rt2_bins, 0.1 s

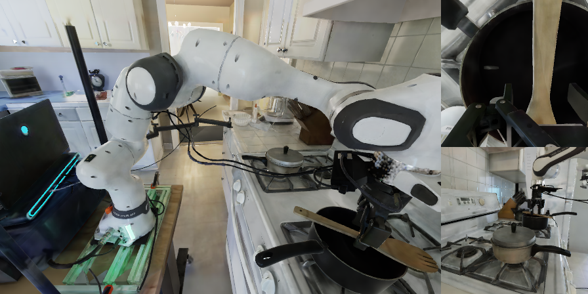R 657 -240 120, -2 1 -100, 54 84 0, 61. Camera 322 -503 496, 2 88 -48, 100 -2 1

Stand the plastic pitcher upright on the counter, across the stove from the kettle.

0 128 128 128 128 128 128 72
